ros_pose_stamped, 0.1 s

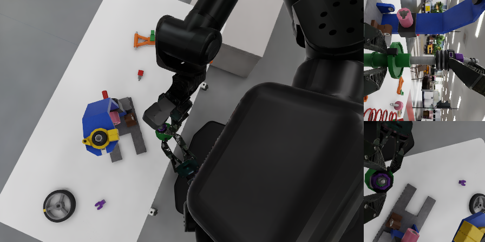R 264 -60 232, 19 44 -88, 94 -33 4, 37. L 248 -51 111, 82 -58 1, -58 -82 1, 25. Camera 161 16 958, 7 -16 -98, -93 -38 0
right_pose: {position: {x: 0.2638, y: -0.0602, z: 0.2320}, orientation: {x: -0.787, y: -0.565, z: -0.212, w: 0.126}}
right_gripper: {position: 0.0368}
left_pose: {position: {x: 0.2478, y: -0.0512, z: 0.1113}, orientation: {x: 0.673, y: -0.210, z: 0.675, w: 0.219}}
left_gripper: {position: 0.0252}

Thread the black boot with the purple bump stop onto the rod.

right_pose: {position: {x: 0.2610, y: -0.0597, z: 0.2233}, orientation: {x: -0.788, y: -0.565, z: -0.210, w: 0.129}}
right_gripper: {position: 0.0000}
left_pose: {position: {x: 0.2477, y: -0.0513, z: 0.1113}, orientation: {x: 0.672, y: -0.210, z: 0.675, w: 0.219}}
left_gripper: {position: 0.0000}
